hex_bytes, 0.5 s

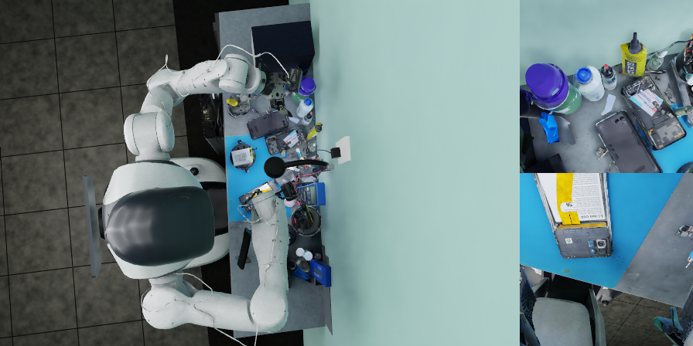R 43 1391 -19, 1 100 3, 43 3 -90, 108. L 139 1172 349, 82 56 -12, -17 3 -99, 120. Camera 1510, 2 100 8, 100 -2 0

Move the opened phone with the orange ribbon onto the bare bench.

7FD6A3A128388117831BC800800800800800800000
